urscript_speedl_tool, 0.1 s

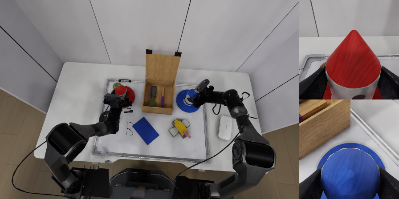R 243 770 364, -48 77 43, 67 0 74, 60. L -144 787 384, 10 31 95, 99 -1 -10, 62. Camera 876, 1 92 40, 100 -1 0

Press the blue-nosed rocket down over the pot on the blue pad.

speedl(in_tool([0.000, 0.000, 0.000, 0.00, 0.00, 0.00]), a=5) # right
rq_move(130) # right
speedl(in_tool([0.004, 0.006, -0.001, 0.00, 0.00, 0.00]), a=5) # left
rq_move(128) # left
